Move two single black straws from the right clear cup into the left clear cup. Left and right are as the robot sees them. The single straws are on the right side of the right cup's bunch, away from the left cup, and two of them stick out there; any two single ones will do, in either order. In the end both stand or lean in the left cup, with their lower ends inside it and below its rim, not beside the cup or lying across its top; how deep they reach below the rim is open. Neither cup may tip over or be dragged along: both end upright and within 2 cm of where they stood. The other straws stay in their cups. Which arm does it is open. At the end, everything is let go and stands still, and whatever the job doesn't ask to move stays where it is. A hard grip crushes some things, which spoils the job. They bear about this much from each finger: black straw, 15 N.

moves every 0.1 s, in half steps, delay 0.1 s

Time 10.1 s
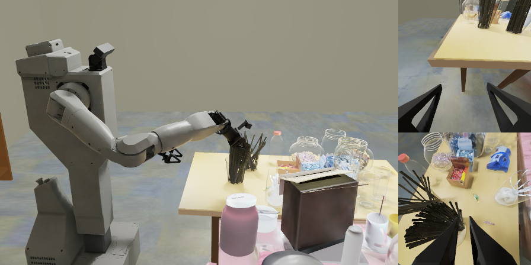C520 R553674658566573519515512402021e430648584 L471725745592538491491498400089e313711755 E500540

R516504505
R520492496
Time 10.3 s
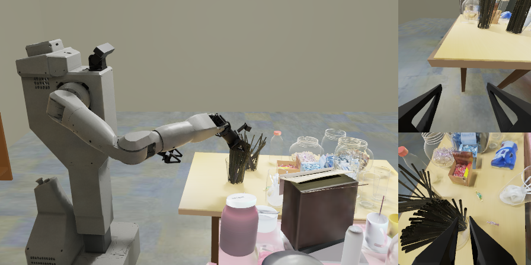C520 R553677660565573520516513402021e431646585 L471725745592538491491498400089e313711755 E500540

R514504501
R510512503
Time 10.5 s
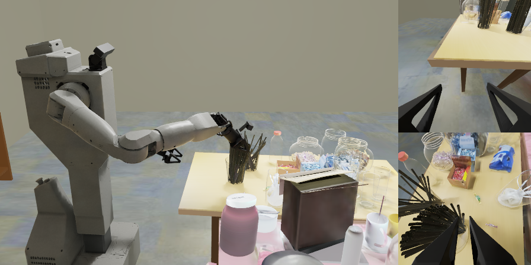C520 R555676659566572520515512402021e431646585 L471725745592538491491498400089e313711755 E500540

R509512507e508482503
R505510508e508478499
